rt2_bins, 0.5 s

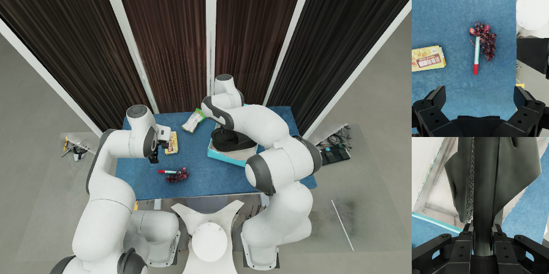R 512 -64 222, -21 -3 -98, -97 -16 21, 16. L 324 251 313, -1 1 -100, -100 -1 1, 85. Camera -87 -5 1213, 48 3 -88, 2 -100 -2

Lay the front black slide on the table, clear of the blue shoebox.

0 117 80 138 135 120 157 255 128 128 128 128 128 128 0
